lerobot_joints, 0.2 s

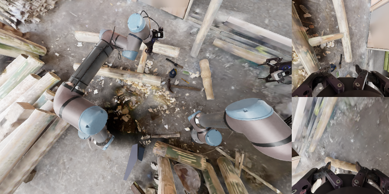R joints 34 -90 91 -94 -70 206, 466 -761 325, 31 17 -94, -94 -12 -33, 88. L joints -116 -114 -66 -61 82 -270, 628 -24 358, 36 -34 -87, 80 -37 48, 88. Camera 82 7 969, 25 3 -97, 5 -100 -2
{"right_j1.pos": 33.5, "right_j2.pos": -90.1, "right_j3.pos": 91.5, "right_j4.pos": -93.6, "right_j5.pos": -69.6, "right_j6.pos": 206.4, "right_grip.pos": 100, "left_j1.pos": -115.7, "left_j2.pos": -114.1, "left_j3.pos": -65.9, "left_j4.pos": -61.0, "left_j5.pos": 81.6, "left_j6.pos": -270.3, "left_grip.pos": 100}

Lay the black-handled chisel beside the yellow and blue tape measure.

{"done": true}
